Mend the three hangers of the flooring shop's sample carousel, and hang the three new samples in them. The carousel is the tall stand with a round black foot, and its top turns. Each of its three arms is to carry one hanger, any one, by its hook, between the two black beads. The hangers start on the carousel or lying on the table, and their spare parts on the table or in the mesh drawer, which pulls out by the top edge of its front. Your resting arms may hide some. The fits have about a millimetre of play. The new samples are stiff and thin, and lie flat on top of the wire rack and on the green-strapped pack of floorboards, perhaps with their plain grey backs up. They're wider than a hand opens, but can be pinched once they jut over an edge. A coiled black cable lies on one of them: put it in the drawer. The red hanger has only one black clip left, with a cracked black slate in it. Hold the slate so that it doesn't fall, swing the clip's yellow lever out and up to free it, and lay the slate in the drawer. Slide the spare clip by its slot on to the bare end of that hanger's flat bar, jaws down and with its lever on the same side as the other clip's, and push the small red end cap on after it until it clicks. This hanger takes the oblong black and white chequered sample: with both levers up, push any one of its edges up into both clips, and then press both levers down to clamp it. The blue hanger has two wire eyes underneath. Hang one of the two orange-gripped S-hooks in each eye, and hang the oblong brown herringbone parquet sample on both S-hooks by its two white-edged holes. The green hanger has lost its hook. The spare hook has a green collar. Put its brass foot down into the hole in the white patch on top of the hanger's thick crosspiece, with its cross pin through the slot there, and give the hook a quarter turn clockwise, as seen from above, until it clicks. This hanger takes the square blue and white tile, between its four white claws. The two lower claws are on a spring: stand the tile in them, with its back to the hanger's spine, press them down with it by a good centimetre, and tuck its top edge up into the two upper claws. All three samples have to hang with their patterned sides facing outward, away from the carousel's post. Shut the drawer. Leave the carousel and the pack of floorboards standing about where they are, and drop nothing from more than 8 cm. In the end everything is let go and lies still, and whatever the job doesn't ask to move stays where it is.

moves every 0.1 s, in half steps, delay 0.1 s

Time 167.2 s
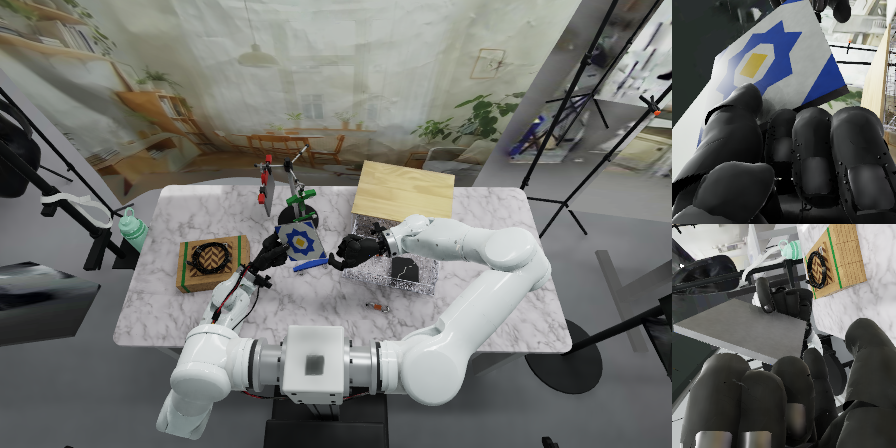C558 R502744377441577524577544546029e595672334 L465736382574433501531536588006e407755269

R489546558506512497500 L488494527506482517497
R491530536504506498500 L492496517505490510498
R491528538504506498500 L491496519505490510498
R489530553504510498500 L488500527506484514498
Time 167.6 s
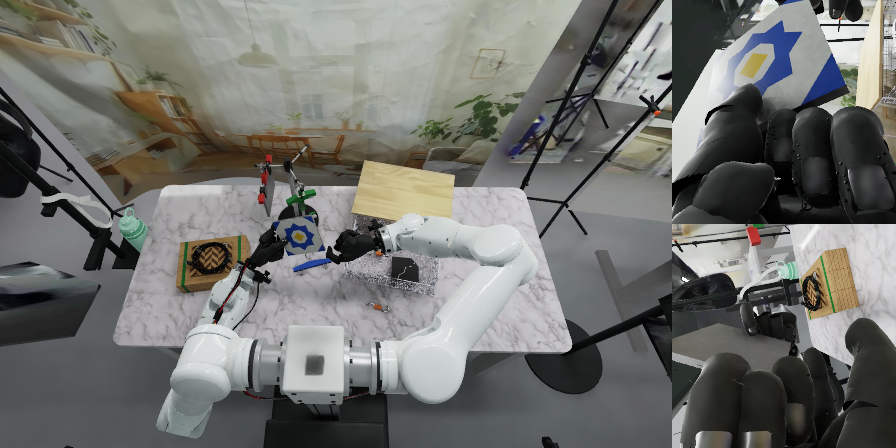C558 R501751386445578530581541543029e592677339 L464736386580440506519535592006e407755270

R488536563504512498500 L487496532508482515498
R491524541503508500500 L494496519505490510498
R491522541501506501500 L492496520505488510498
R489524556503508503500 L490500526506484514498
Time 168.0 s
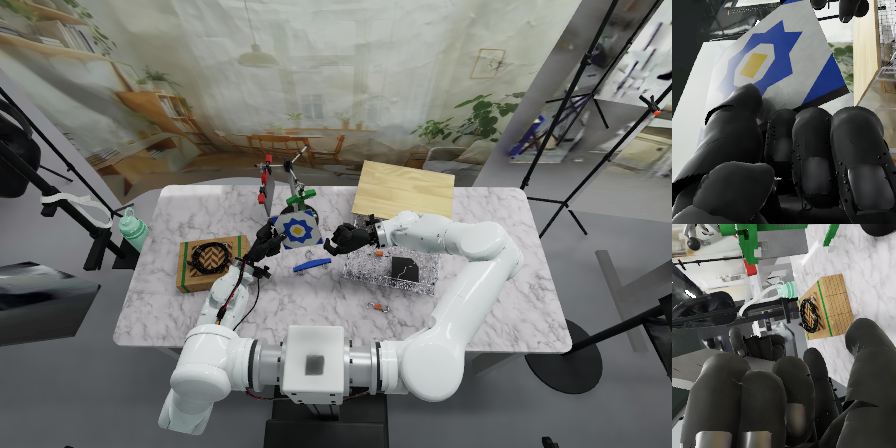C558 R499757396447577535584540538029e587682344 L462736391584447513506532594006e407756271

R487530567504510501500 L488498530509482514498
R490520543503506500500 L494498519506490508498
R491520541500506503500e483538512 L495502520506490508498
R491524557500508506500e475552515 L491506527507484512498
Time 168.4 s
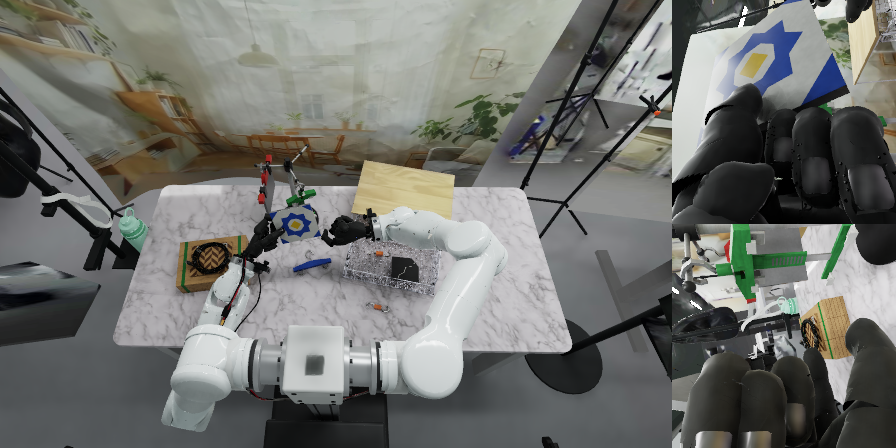C558 R497761407448576539585540534029e581688348 L460736395587454518494527596006e409757273

R488530568500508506500 L490504531507482512498
R490522543 L494502519506490508498
R496510516 L494508524509486511498
L491518538513476518498
